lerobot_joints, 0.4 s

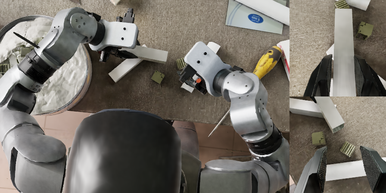R joints -14 -39 6 -51 11 81 48, 218 -91 88, 36 56 -74, 83 -56 -2, 42. L joints -40 41 -34 -4 -7 29 -71, 247 24 57, -8 -70 -71, -99 10 2, 25. Camera 89 -9 816, 7 0 -100, 9 -100 0
{"right_j1.pos": -14.0, "right_j2.pos": -39.3, "right_j3.pos": 5.8, "right_j4.pos": -51.5, "right_j5.pos": 11.1, "right_j6.pos": 81.4, "right_j7.pos": 48.3, "right_grip.pos": 51, "left_j1.pos": -40.3, "left_j2.pos": 40.9, "left_j3.pos": -34.0, "left_j4.pos": -4.1, "left_j5.pos": -6.6, "left_j6.pos": 29.0, "left_j7.pos": -71.0, "left_grip.pos": 30}

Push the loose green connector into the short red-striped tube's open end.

{"right_j1.pos": -16.6, "right_j2.pos": -37.3, "right_j3.pos": 16.9, "right_j4.pos": -52.3, "right_j5.pos": 10.4, "right_j6.pos": 82.3, "right_j7.pos": 42.9, "right_grip.pos": 50, "left_j1.pos": -51.7, "left_j2.pos": 34.2, "left_j3.pos": -36.2, "left_j4.pos": 20.7, "left_j5.pos": -4.8, "left_j6.pos": 13.6, "left_j7.pos": -77.0, "left_grip.pos": 0}
